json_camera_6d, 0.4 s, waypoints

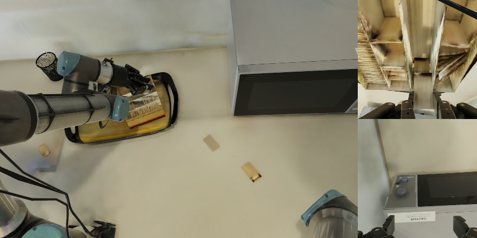R 527 -105 501, 13 0 99, -99 -3 13, 87. L -117 -135 974, 72 10 69, -36 -80 49, 31. Camera 876, -11 -48 -87
{"right": {"position": [0.527, -0.105, 0.501], "rotation": [-0.029, 1.000, 0.000, -0.991, -0.028, 0.132], "gripper": 0.087}, "left": {"position": [-0.117, -0.135, 0.974], "rotation": [-0.599, 0.594, 0.537, -0.357, -0.798, 0.485], "gripper": 0.031}}

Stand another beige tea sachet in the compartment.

{"right": {"position": [0.527, -0.105, 0.501], "rotation": [-0.029, 1.000, 0.000, -0.991, -0.028, 0.132], "gripper": 0.087}, "left": {"position": [-0.115, -0.125, 0.989], "rotation": [-0.601, 0.593, 0.536, -0.353, -0.799, 0.487], "gripper": 0.004}}
